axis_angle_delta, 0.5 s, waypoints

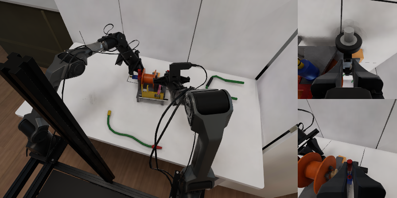R 441 -113 161, 85 36 -38, 37 -93 -5, 10. L 484 39 87, 7 -50 -86, 99 13 1, 18. Camera -159 -195 799, 55 16 -82, 29 -96 0

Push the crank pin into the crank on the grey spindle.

right position: -0.4 -0.1 -2.1; rotation: -0.32 0.94 -0.09 1.1; gripper: 0.0
left position: -0.1 -0.1 -0.5; rotation: 0.92 0.35 -0.17 0.4; gripper: 0.0
